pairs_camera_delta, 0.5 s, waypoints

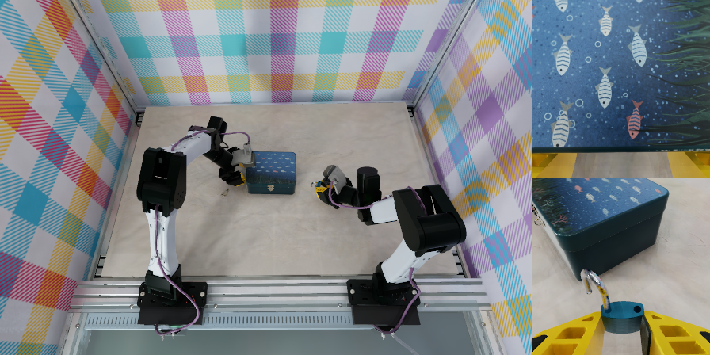R 182 31 1025, -70 -23 68, 61 -70 38, 24. L -78 -16 1081, 60 44 67, -4 85 -52, 59. Camera 966, -3 -51 -86

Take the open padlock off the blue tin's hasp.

R: position x=-8 y=-40 z=-15 rotation rx=+7.4 ry=-13.8 rz=-1.8 grip=-16 | L: position x=+16 y=-3 z=+7 rotation rx=+0.3 ry=-1.2 rz=-0.2 grip=+1
